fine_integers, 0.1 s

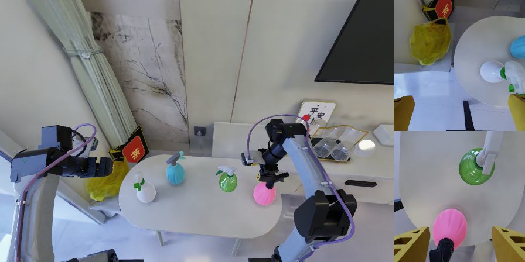R 308 -251 212, -1 31 -95, 100 4 0, 59. L 272 355 311, 47 1 -88, 2 -100 -1, 93. Camera -65 -14 867, 67 0 -74, -1 -100 -1
30791,-25145,21158,-20017,-20900,-3249,5883,27227,35491,31101,-30375,-273,-7632,9300

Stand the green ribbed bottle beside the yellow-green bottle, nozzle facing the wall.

32183,-18619,21494,-19087,-17642,-6111,5802,27222,35483,31108,-30375,-270,-7636,9300
